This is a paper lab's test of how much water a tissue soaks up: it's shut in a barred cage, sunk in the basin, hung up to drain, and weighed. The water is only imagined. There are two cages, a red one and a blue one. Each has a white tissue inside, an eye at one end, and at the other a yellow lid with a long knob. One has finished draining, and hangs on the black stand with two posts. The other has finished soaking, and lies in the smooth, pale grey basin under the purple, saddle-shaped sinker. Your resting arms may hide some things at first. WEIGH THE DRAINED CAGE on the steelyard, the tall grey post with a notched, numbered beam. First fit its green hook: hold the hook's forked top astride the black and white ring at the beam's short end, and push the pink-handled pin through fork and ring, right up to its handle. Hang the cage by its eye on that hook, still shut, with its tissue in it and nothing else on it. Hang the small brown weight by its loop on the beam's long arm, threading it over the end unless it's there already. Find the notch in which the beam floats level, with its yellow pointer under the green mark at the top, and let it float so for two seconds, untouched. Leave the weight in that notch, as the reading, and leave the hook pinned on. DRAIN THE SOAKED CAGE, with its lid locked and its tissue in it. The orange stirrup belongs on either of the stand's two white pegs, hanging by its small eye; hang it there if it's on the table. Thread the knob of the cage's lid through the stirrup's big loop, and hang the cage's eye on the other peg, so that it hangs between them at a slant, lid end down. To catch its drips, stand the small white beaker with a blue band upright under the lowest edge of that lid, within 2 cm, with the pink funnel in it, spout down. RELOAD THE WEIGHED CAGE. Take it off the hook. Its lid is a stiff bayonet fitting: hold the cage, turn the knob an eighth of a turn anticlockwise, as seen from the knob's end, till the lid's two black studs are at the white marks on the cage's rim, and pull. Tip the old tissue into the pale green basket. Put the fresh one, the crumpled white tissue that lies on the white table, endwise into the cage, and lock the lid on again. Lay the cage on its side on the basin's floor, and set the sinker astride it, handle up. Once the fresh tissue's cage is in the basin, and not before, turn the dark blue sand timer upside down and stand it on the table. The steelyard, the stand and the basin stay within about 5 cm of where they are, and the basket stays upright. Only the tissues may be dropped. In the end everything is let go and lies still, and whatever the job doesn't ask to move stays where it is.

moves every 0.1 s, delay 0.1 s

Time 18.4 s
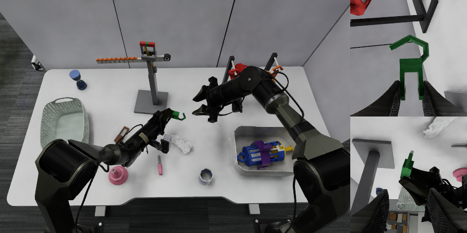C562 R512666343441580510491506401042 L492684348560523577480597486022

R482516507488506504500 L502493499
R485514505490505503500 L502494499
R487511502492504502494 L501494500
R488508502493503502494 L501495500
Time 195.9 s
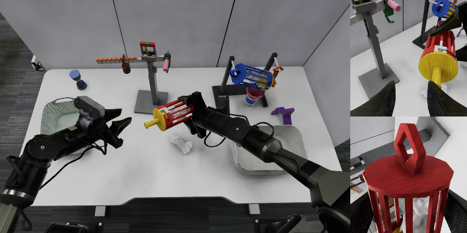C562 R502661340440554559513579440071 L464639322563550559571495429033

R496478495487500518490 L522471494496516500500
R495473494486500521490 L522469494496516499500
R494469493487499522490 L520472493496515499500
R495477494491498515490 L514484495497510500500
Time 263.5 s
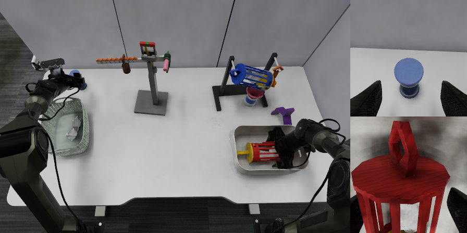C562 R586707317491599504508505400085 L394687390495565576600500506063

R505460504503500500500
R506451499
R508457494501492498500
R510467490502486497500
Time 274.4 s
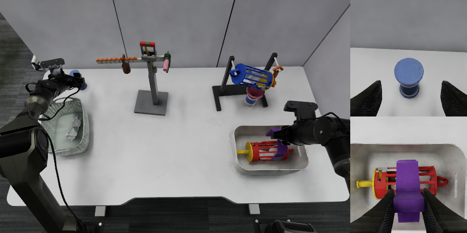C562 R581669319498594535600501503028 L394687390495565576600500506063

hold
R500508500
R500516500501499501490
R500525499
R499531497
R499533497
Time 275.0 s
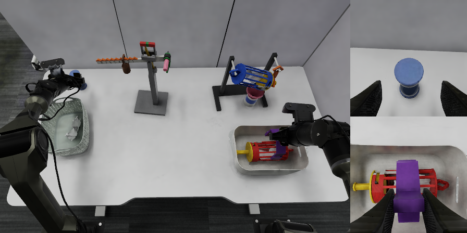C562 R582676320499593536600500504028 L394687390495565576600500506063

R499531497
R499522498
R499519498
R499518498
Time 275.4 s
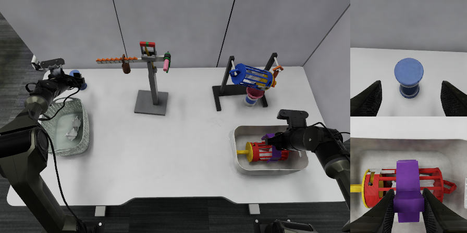C562 R582683320498593536600500505028 L394687390495565576600500506063

R499519497
R499515496
R499513496
R499512496
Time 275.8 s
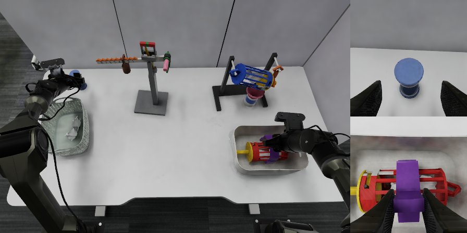C562 R581686320498593536600500505028 L394687390495565576600500506063

R499512496
R500512496
R500513495
R499511495
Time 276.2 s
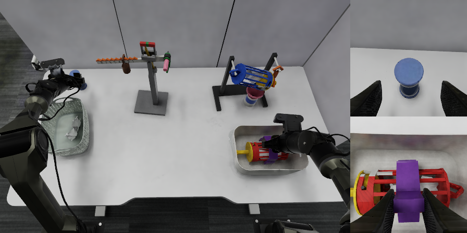C562 R582689320498593537600500505028 L394687390495565576600500506063

R499509495
R499506495
R499506495
R499507495
R499506495
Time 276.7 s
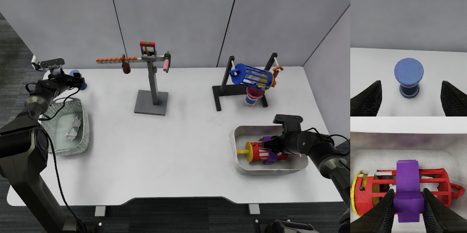C562 R582689321498593537600500505028 L394687390495565576600500506063

R499506495
R499506495
R499505495
R499505495
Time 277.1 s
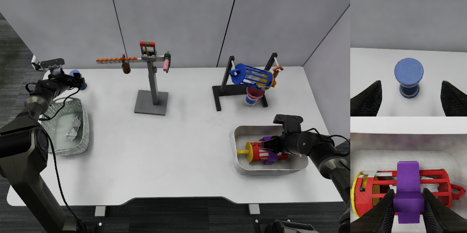C562 R582689321498593537600501504028 L394687390495565576600500506063

R499505495
R499505495
R499505495
R499505495
R499505495
R499505495
R499505495 L499506507
R499505495 L497512512
R499505495 L497511512
R499505495 L498512513
R499505495 L499511513
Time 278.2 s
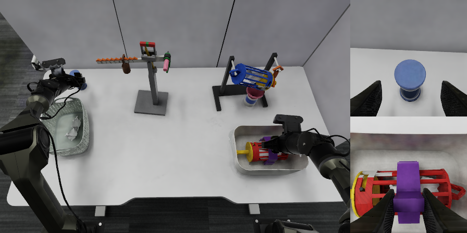C562 R582689321498593537600501504028 L393689392495565575600500506063

R499505495 L499510514
R499505495 L499509510
R499505495 L499508509
R499505495 L500507509
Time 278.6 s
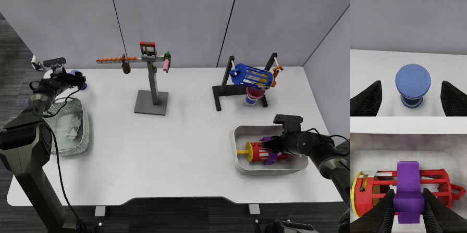C562 R582689321498593537600501504028 L392692395495565576600499507063

R499505495 L500507510
R499505495 L501508510
R499505495 L502507509
R499505495 L502506507
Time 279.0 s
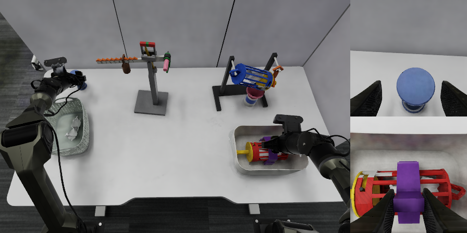C562 R582689321498593537600501504028 L392694398495565576600499507063

R499505495 L502504505
R499505495 L502503504501500500496
R499505495 L503503504
R499505495 L502503504500501501492
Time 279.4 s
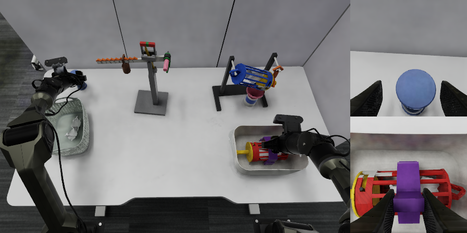C562 R582689321498593537600501504028 L392694398495565576600499508060

R499505495 L502503503500501500493
R499505495 L501501502500500500460
R499505495 L501500501500500500460
R499505495 L501500500500500500460
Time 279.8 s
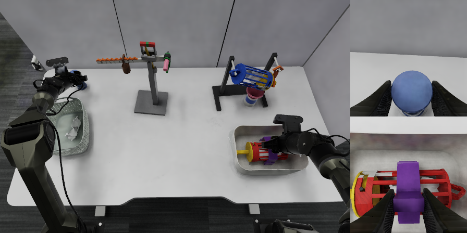C562 R582689321498593537600501504028 L392695399495565576600500507041

R499505495 L501500500500500500460
R499505495 L500500500500500500460
R499505495
R499505495
R499505495
R499505495
R499505495
R499505495
R499505495
R499505495
R499505495
R499505495
R499505495
R499505495
R499505495
R499505495498500500526 L502486498500499499490
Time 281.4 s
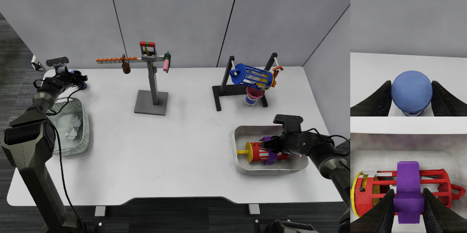C562 R582690321498593537600501504030 L392695399495565576600499508041

R499505495498500500526 L504471497500498499490
R499491493499500501521 L515469488501493494490
R499474494 L525470480503488490490
R499472495 L522480482503489491490
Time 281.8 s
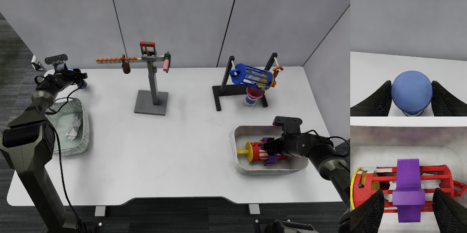C562 R581688318497593535600501505052 L397687395493565575598492516041

R489468503502502506500 L523486480503489490490
R479467509502504511500 L524487478504489489490
R475468511502505514500 L523486478505489489490
R471468513502505515500 L527483478507491488490
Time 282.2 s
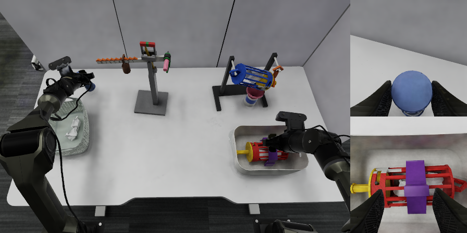C562 R577681320491593537600510501052 L405686389492565576595482526041

R468469513501505516500 L529482477508492488490
R468471513501504516500 L528483477508493488490
R468473513500504516505 L529484476508494486490
R467474513500504517505 L530485475509495484490
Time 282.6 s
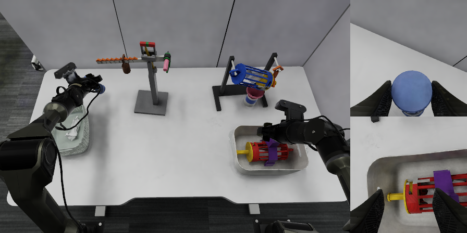C562 R568673325478589540596526495055 L415682381494561579589467532041

R467475513500504516500 L529486476509497485490
R466473513500504517500 L531486475508499484490
R465472514500504517500 L533486474508500483490
R467474513500503516500 L531487476507500483490
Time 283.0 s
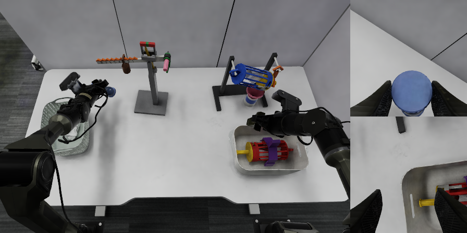C562 R557665331464583543588545488057 L427679372503555584579448531041

R466473513500503517500 L533488477506501483490
R464471514500504518500 L534488476505501482490
R467473512500503516500 L530488479504501484490
R467472513500503517500 L530488480503500483490
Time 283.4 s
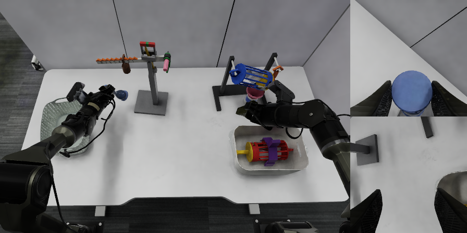C562 R548660335453576544579559483057 L437676366512550586569434529041

R465471514501504517500 L531487480503500483490
R468472514501504516500 L528488482503500484490
R468470515502504516506 L529488484503499483490
R467468517502504517506 L530487485502497481490
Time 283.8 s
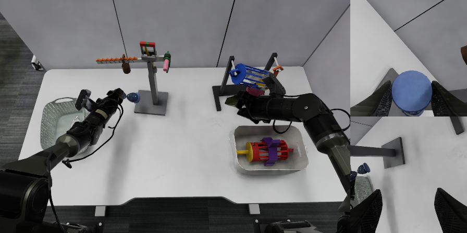C562 R538653339443568547567571479059 L447674360521546586557423528041

R469470515502504516500 L526487487502497483490
R470471514502504516500 L528486487502496481490
R470471513502504515500 L532484487502496479490
R477476510502503511500 L524487490502496484490
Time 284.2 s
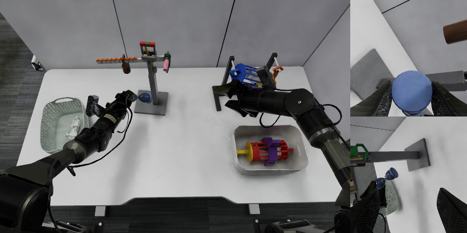C562 R529647344436557551553581475062 L459670356527540587539412529041

R486482506502501507500 L524486491501495483490
R493488502502499503500 L528485490501495480490
R495490500502499502500 L522487491501496484490
R496490500502498501500 L524485492502495483490
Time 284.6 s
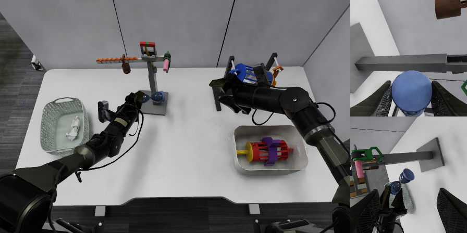C562 R527645345434554552548584474062 L469667353531535588520407530041

R496490500502498501500 L527484491502495481490
R496492499 L522486493502496484490
R497496498 L524486494502495483490
R498498498 L529486494501495481490
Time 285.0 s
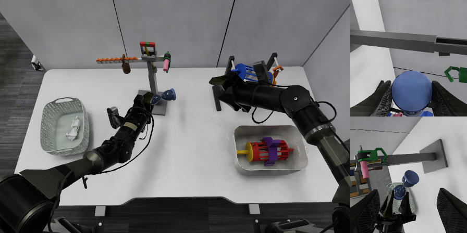C562 R526643346433553553547585476062 L479663350534527590500404529041

R498499498 L523489495501495484490
L524488495501495483490
L528487494501495481490
L523489495501496485490
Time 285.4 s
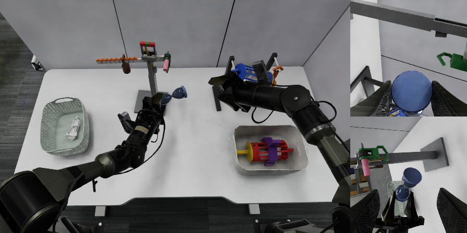C562 R526642346433552552548585476062 L489660347535521591480406529041

L521489495501495485490
L520490496501495486490
L520490496501496486490
L515492497501496489490
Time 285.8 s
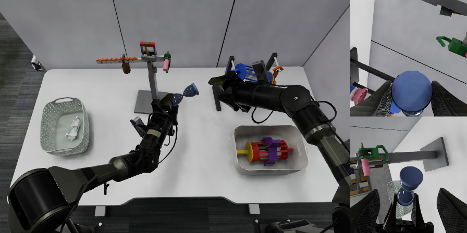C562 R526642346433552552548585476062 L497657345534515593464411528041

L512493498501497491490
L510494498501497492490
L508495499501497493490
L507495499501498494490
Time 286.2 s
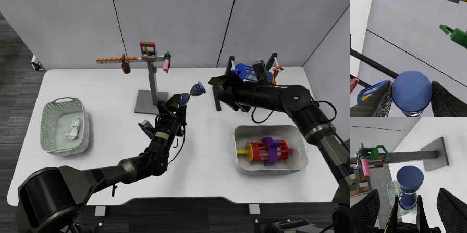C562 R526642346433552552548585476062 L501656344533513593457414527041

L506495499501498495490
L506495499501498495490
L506496500501498495490
L504496500501498496490
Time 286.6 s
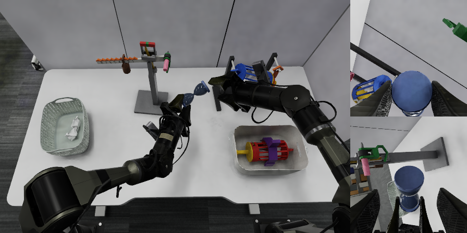C562 R526642346433552552548585476062 L504655344533511594452416526041

L501497501
L499498501
L498499502
L498498501
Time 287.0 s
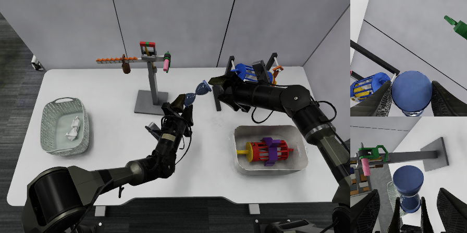C562 R526642346433552552548585476062 L504654343533510594450417526041

L498498501
L499499501
hold
hold
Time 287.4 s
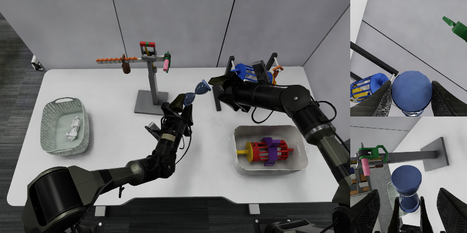C562 R526642346433552552548585476062 L504654344532509594450417525041

hold
hold
R495503505501500498500
R490506510501499497500
R492505510
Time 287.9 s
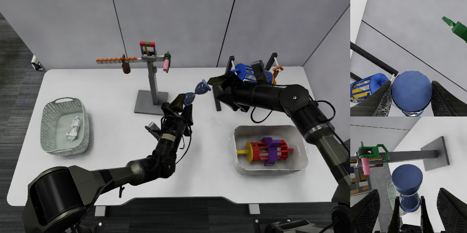C562 R523643346432553551549584477062 L504654344532509594450417525041

R494506511
R495506511
R494506511
R497505509
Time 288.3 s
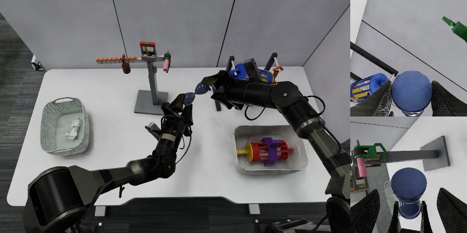C562 R520646349432554550550583478062 L504654344532509594450417525041

R497504509
R497503508
R496502508
R496503508
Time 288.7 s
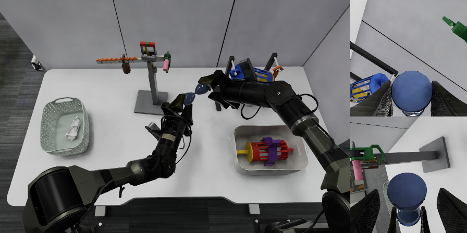C562 R518648350433555550551583477062 L504654344532509594450417525041

R498501508
R500500506
R501499505
R501498504501502500496
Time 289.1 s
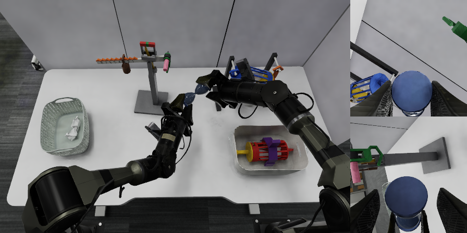C562 R518648351433555550551583477062 L504654344532509594450417525041

R501498504
R501498504501502500493
R501500503501501500494
R501501502500501500460
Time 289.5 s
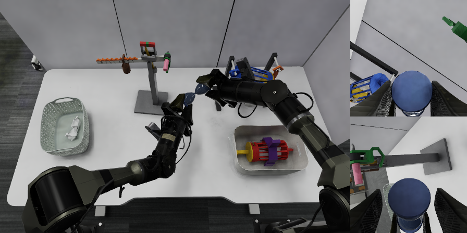C562 R518648352433554551550583477054 L504654344532509594450417525041

R501501501500500499460
R500500500500500500460
R500500500500500500460
R500500500500500500460
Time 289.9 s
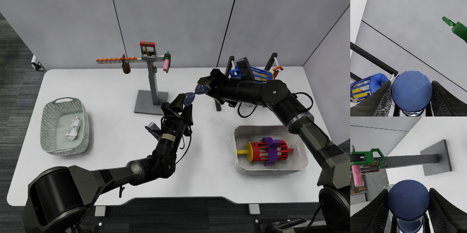C562 R518648352434554551551583477041 L504654344532509594450417525041

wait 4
L500500500500500501523
L500500500500500501523
L500500500500500501519
hold
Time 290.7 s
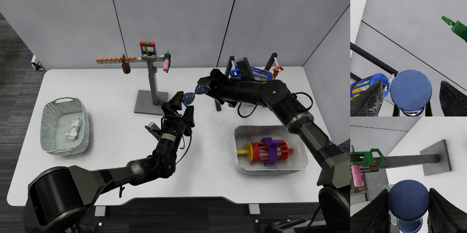C562 R518648352434554551551583477041 L504654344532509594451417525062

hold
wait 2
L495499487
L490499474
L480501477499499508500
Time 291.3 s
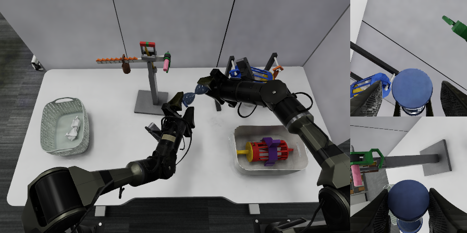C562 R518648352434554551551583477041 L504654340532510594451417525062

L473502487500498515500
R497510507505501495490 L470504500500499521500
R493520513510501491490 L470507506498500524500
R492530516514502486490 L470510509497501525500
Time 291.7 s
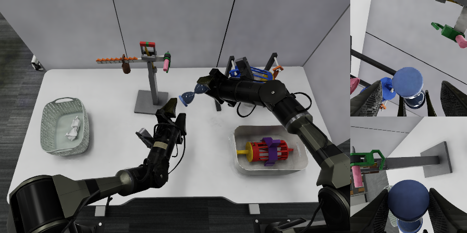C562 R516650355437554556555582483041 L495654339528516595470408525062

R493539516514502483490 L471511508497502525500
R495540513514502482490 L472511506497503525500
R497538511514502481490 L472510505497504525500
R499536508513502480490 L472509503497504524500
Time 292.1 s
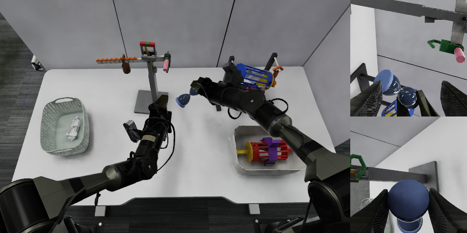C562 R514661359447555565568573494041 L487656341526524594494404527062

R501534506512502480490 L472509502497505524500
R504532503511501479490 L473509500497506524500
R505531501511501478490 L473509499497507524500
R507530499511500477490 L474509497498508524500
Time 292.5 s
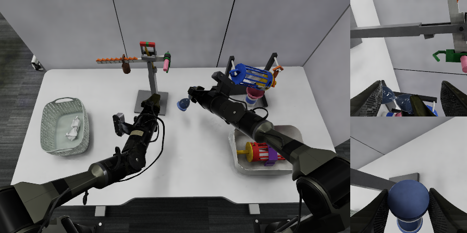C562 R513671360460555573582557502041 L479657342523533592521406528062

R508529498510500476490 L475509496498509523500
R510526496509501477490 L476508495498510523500
R511524495509501476490 L476507494498511522500
R512522493508501476490 L477506492498512522500
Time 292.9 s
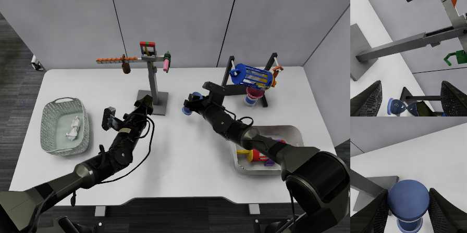C562 R516679360475554581595531508041 L470659342523540588550417525062

R513521492508500476490 L478506491499512522500
R513523492507500477490 L480506489500513521500
R513525492507500478490 L481506489500513521500
R509529494505500484490 L483504488501514520500
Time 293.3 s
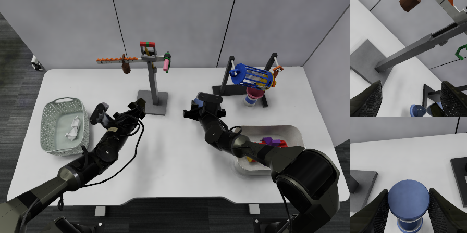C562 R518685358487552585599510509041 L464659340525545586569429517062

R506531496503499490490 L484503487501515520500
R503525497501499495490 L485503486501515519500
R502519498 L486502485502515519500
R502510498 L487502485503515518500
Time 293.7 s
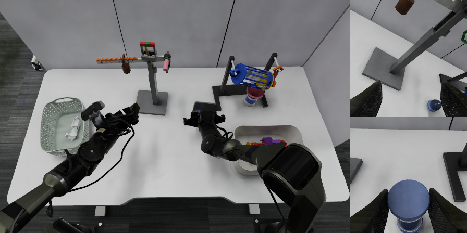C562 R520693357490551586599502510041 L459659336528548583586449500062

R502506498 L489501484504516517500
R502504498 L490501484505516517500
R503504498 L492500483505517517500
R502504497 L493499483506517518500
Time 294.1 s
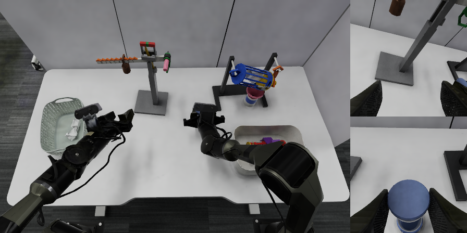C562 R519694357490551586599502510041 L455657333532549581592464485062

R502503497 L494499483507517517500
R502503498 L496501487505512512500
R501502499 L498501488504510510500
L498500488504509508500
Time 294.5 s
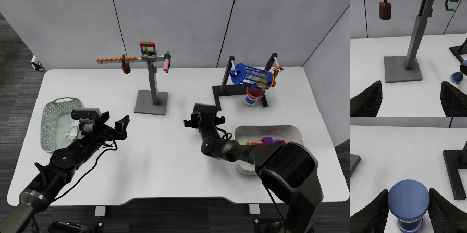C562 R520694357490551586599501511041 L453656330536548580593482469062

L498500487504510508500
L499502489503508507500
L500502490503507505500
L499500489503507506500
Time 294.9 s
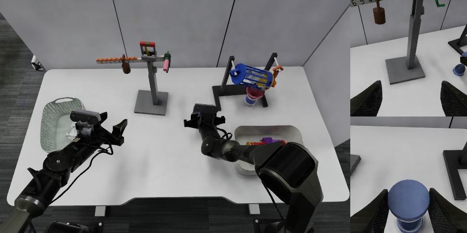C562 R520694357490550586599501511041 L452655327538547580592493461062

L499499489504509507500
L501501490502507504500
L501503492501504503500
L501504494
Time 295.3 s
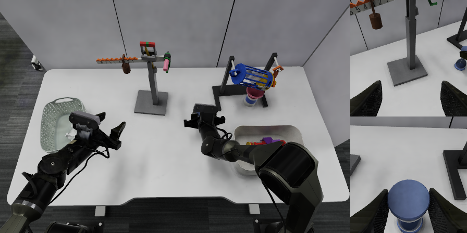C562 R520694357490550586599501511041 L451654326540546579589502455062

L501503495
L502503495
L502503495
L502503496
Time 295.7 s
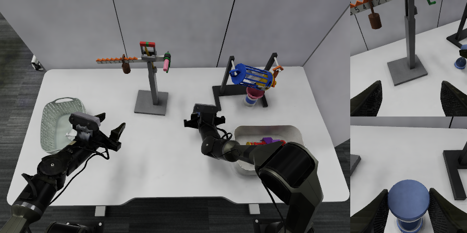C562 R520694357490550586599501511041 L451655325540546579589501454062

L502502498
hold
hold
hold
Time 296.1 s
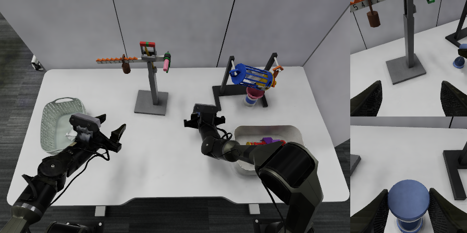C562 R520694357490550586599501511041 L452655325540547579589500455062

hold
R500500500500500500523
R500500500500500500523
R500500500500500500519
